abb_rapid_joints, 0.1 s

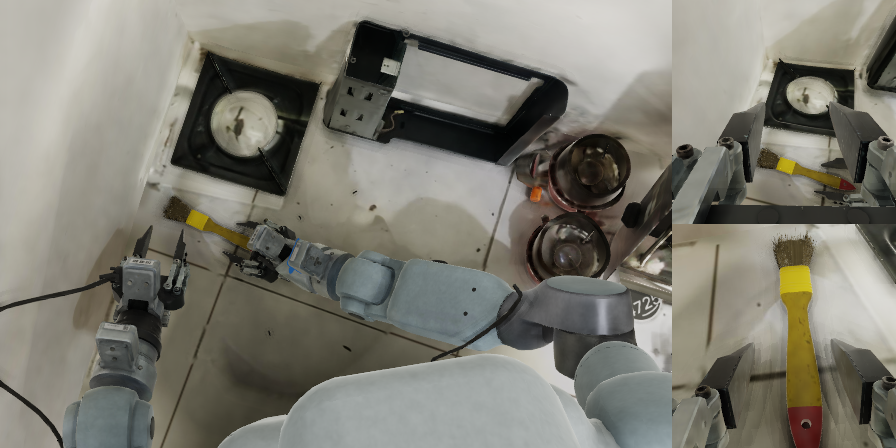R joints -41 80 -52 53 33 6 4, 378 173 18, 45 68 -58, 84 -55 0, 51. L joints 111 -66 -38 -125 -18 16 7, 348 239 292, 84 -22 -50, -25 -97 0, 42. Camera 106 40 1459, 19 -3 -98, -15 -99 0
T_ROB_R: MoveAbsJ [-40.9,80.2,-52.5,53.3,32.8,5.9,3.6], vmax, fine, tool0;
T_ROB_R: g_MoveTo 51.4;
T_ROB_L: MoveAbsJ [111.1,-65.7,-37.7,-124.7,-18.3,15.8,7.0], vmax, fine, tool0;
T_ROB_L: g_MoveTo 42.3;

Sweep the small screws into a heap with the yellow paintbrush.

T_ROB_R: MoveAbsJ [-41.0,80.8,-52.5,51.9,32.8,6.5,3.4], vmax, fine, tool0;
T_ROB_R: g_MoveTo 50.0;
T_ROB_L: g_MoveTo 42.4;
